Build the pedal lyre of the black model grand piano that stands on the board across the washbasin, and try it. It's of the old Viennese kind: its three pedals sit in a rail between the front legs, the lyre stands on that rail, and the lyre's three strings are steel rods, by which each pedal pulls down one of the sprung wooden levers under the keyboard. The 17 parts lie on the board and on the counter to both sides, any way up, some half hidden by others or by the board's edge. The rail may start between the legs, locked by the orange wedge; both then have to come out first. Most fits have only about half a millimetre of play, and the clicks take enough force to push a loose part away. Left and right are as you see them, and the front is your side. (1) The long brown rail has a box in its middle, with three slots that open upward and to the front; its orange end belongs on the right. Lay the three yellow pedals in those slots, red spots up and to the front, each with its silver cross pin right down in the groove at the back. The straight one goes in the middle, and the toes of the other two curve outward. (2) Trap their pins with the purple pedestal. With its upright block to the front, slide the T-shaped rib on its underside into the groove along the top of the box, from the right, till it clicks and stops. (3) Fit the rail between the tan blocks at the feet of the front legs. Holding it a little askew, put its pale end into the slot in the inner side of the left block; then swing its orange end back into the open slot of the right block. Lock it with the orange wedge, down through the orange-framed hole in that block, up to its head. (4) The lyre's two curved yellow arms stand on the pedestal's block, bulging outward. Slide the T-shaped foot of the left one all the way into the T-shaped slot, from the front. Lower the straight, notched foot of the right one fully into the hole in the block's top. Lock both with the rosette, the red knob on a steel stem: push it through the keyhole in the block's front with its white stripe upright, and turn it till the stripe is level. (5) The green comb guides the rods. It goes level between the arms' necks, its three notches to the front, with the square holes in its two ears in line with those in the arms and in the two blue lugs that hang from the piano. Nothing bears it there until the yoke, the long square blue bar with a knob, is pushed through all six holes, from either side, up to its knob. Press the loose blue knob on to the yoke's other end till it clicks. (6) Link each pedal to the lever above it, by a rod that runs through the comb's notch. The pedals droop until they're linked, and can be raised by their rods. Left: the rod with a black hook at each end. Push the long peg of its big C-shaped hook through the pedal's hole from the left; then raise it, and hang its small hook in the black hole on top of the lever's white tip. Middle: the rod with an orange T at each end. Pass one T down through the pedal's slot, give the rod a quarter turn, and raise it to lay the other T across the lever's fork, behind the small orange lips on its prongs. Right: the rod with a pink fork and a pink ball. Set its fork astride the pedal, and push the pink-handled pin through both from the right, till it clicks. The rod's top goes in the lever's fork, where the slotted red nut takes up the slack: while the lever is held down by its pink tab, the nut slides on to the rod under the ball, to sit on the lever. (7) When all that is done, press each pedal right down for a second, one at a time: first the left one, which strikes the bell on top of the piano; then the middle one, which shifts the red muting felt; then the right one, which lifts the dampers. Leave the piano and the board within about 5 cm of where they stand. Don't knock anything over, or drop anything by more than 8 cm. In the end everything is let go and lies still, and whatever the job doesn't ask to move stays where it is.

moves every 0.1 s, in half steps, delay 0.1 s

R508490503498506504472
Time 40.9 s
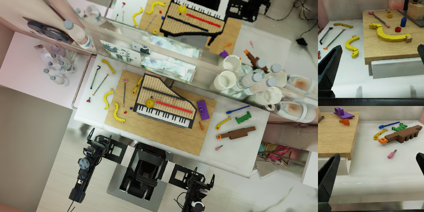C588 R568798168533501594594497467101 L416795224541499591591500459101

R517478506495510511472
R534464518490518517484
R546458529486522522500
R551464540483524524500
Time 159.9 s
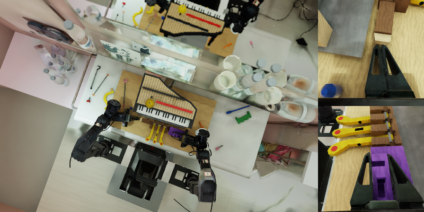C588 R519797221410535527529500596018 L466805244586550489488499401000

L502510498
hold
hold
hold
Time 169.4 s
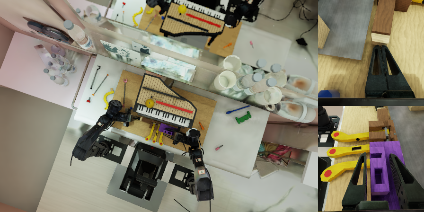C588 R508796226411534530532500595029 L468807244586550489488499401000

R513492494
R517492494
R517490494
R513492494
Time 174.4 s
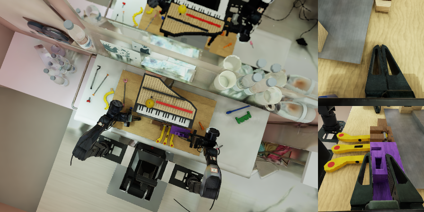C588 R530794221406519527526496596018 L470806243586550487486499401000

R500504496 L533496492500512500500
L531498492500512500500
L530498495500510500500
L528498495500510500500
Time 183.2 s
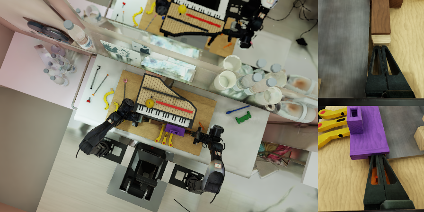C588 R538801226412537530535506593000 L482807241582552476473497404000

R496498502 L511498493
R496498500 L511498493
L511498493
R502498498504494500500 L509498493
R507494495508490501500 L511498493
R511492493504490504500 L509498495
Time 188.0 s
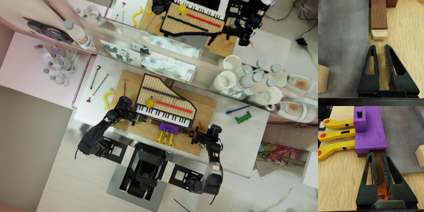C588 R535796226411534529531500595029 L475801243581553475472497404029

R488488499503500508506 L429498526503496512505
R480494500503500508500 L434504522501496512500
R475492493505496507500 L432500518501494510500
R473488491507496507500 L427500513503496510500
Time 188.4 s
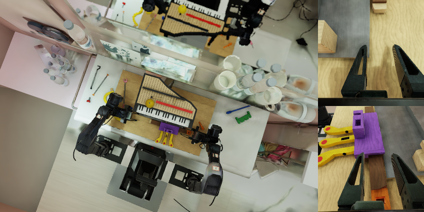C588 R532795227409528530531501595035 L462801247577559477472499404033

R475488491505496507500 L431498512503496508500
R474486485505494507500 L430496506503498506500
R474486483505494509500 L426498503503498506500
R474486483505494507500 L426498501503498508500
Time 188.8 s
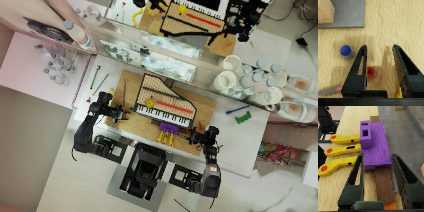C588 R528793225406522528529502596035 L448800248575563478472501404033

R480490484505496505500 L435494496
R487490489504496504500 L447490494
R491494489 L457492493500498502500
R493494493 L465494494
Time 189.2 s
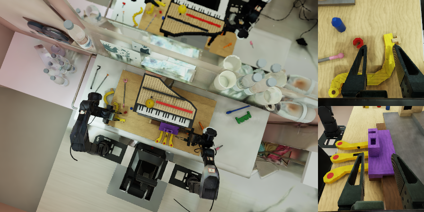C588 R525792224405519526527501596035 L437799247573565479471502404033

R493494493502498502500 L471496493502500500500
R495494495 L479496496
R497496494 L483496496
R498496496 L483496496
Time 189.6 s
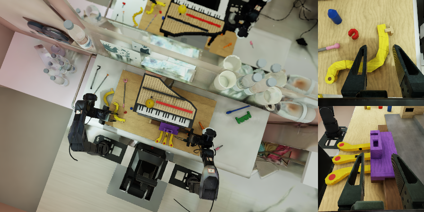C588 R524791223405518526526500597035 L434798246574564480471503404033

R498496496 L483496496
R498498496 L483496496
R498498498 L483496494
R498496498 L485498496500500500500
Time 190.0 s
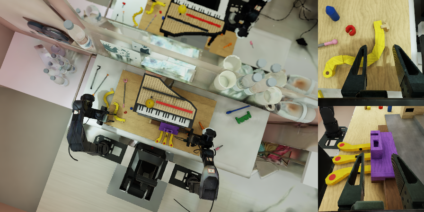C588 R524791223405518526526500597035 L431797245574564480471503404033

R500496498 L492498497
L496500500
hold
hold
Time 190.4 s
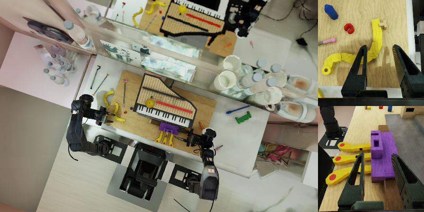C588 R524791223405518525526500597035 L430797244574564480471503404033

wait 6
R492506503
R487514506498502500500
R477520507
R470522505502502500500
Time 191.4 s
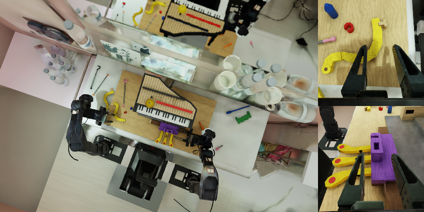C588 R523791223405517526526500596035 L430797244574564480471503404033

R478518505
R480518502
R481516506
R480516504
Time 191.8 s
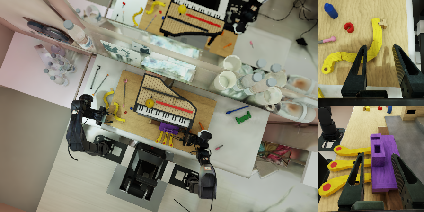C588 R519794224405517527527498596035 L430797244574564480471503404033

R486514504
R488512503
R486510504
R486510504
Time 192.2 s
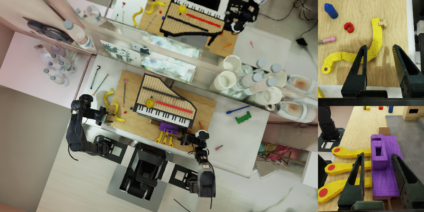C588 R516795225405517527527498596035 L430797244574564480471503404033

R486508504
R489508505
R492508503498500500473
R496508502498500500473
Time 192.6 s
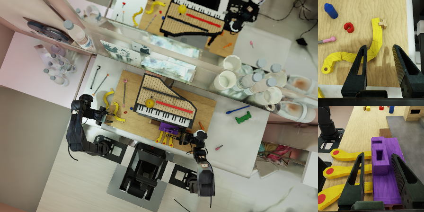C588 R514795225405517527527499596023 L430797244574564480471503404033

R498506502498500500485
R498506500498500500491
R498506500498500500491
R498506500498500500491
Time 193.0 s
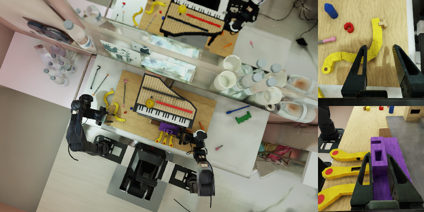C588 R514795225405517527527499596018 L430797244574565480471503404033

R498506500
R498506500
R498506500
R498506500
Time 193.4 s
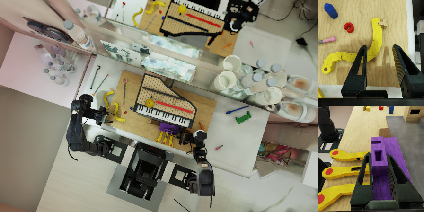C588 R514795225405516527527499596018 L430797244574565480471503404033

R498506500
R498506500
R498504500
R500504500
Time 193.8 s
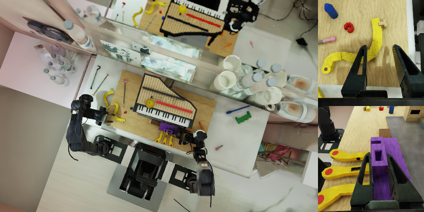C588 R514795226405516527527498596018 L430797244574565480471503404033

R500488500502500500490
R500474502
R497458508504502500490
R493448513504504500490
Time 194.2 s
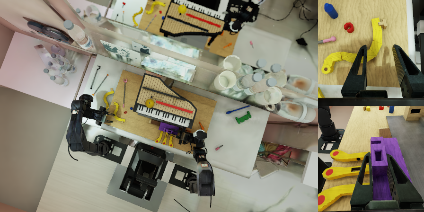C588 R514795226405518527528502596018 L430797244574565480471503404033

R480448535506514499490
R470452552508520499490
R480458549516516498490
R492464555520516500490
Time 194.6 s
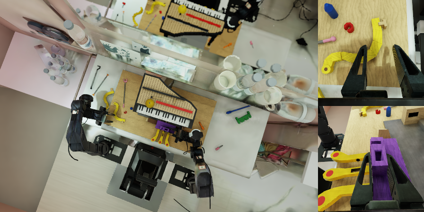C588 R508791230407519531533507594018 L430797244574565480471503404033

R496474553512514503490
R490480537506508503490
R493478523508504503490
R500480518508502501490
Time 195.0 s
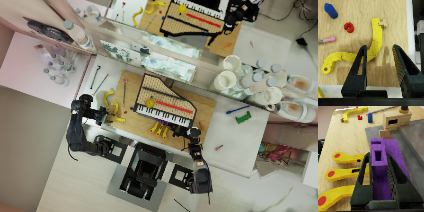C588 R507791239411519541542504590018 L430797244574565480471503404033

R504480520508500501490
R506480519508500501490
R508482519510500501490
R510482517508500501490
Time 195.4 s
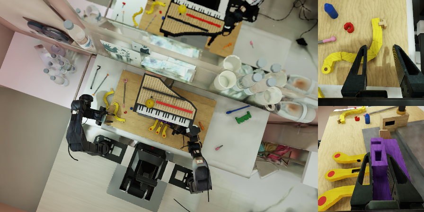C588 R507791242411519541542503591018 L430797244574565480471503404033

R510482517508502501490
R510482517508502501490
R510484515508502501490
R509482511508502501490
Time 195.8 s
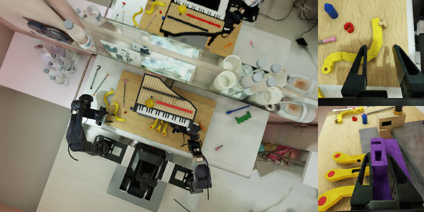C588 R507792244411518541542503591018 L430797244574565480471503404033

R507482507506500501490
R507480505506500501490
R507480505506502501490
R506480503506502501490
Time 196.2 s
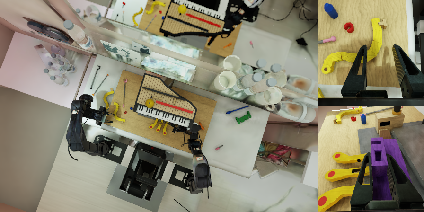C588 R507792245410518541542503591018 L430797244574565480471503404033

R506480503506500501490
R506480503506500501490
R506480503506502501490
R506480503506502499490
R506480503506502499490
R506478501506502501490
R506480501506500501490
R506480501506500501490
